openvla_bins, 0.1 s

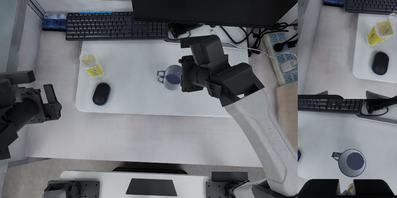R 109 -47 621, -28 -22 93, 95 -16 25, 0. L -317 30 595, -5 -37 93, 100 -8 2, 74. Camera 807, 0 -20 -98

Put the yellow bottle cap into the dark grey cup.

128 128 128 128 128 128 0 128 128 128 128 128 128 254
